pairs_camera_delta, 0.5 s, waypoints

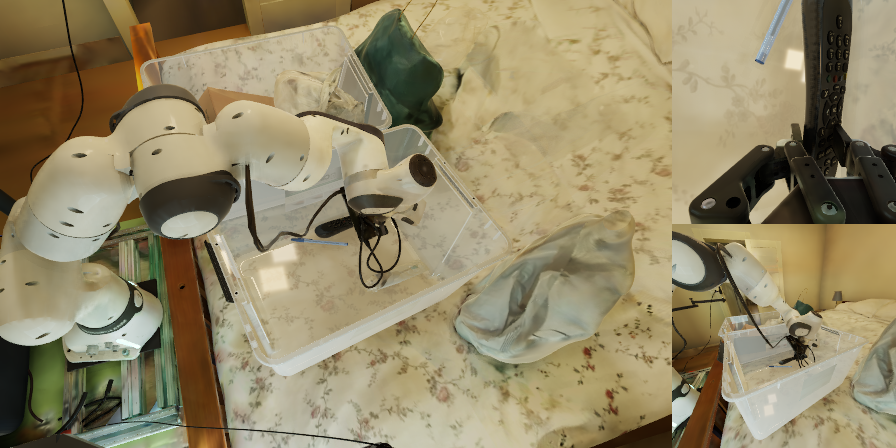R 73 -11 1091, -28 28 92, -36 -92 17, 32. Camera 908, 0 -46 -89

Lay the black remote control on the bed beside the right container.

position x=-18 y=-6 z=-65 rotation rx=-0.2 ry=-0.9 rz=+0.4 grip=-32
